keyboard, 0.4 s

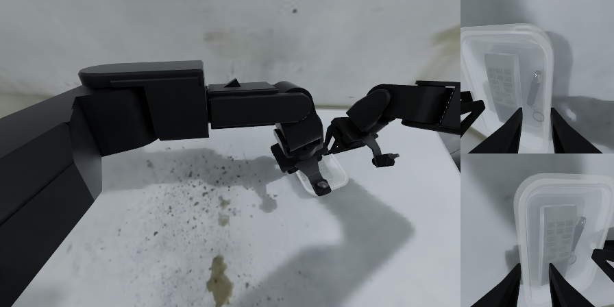R 263 454 275, -30 95 -11, -89 -32 -31, 31. L 174 452 236, 31 94 11, -89 33 -31, 31. Base. Camera 500, 1 86 50, 100 -1 0

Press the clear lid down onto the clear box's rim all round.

R> a1 r5 w1 e1 x1 L> a1 r3 w3 e1 x1
